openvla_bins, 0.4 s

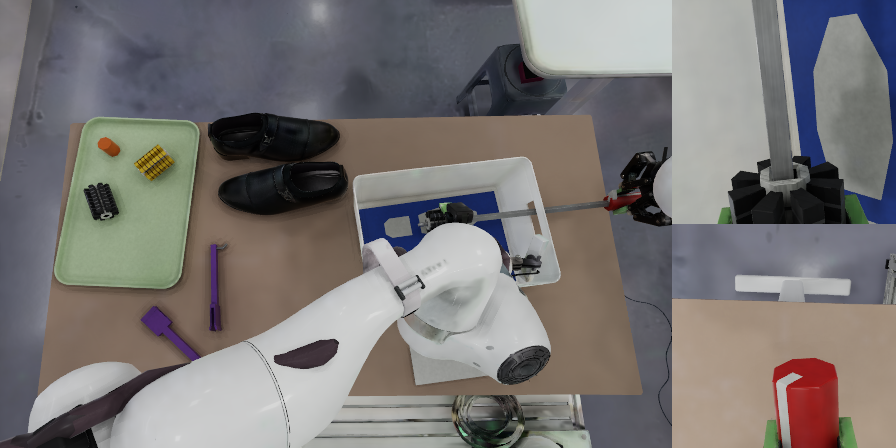R 545 -43 779, -5 23 97, 12 97 -23, 29. L 209 -6 773, -5 -52 85, 7 85 52, 49. Camera 847, 0 -23 -97

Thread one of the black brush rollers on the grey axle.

129 129 128 128 128 129 0 138 127 128 128 128 128 30
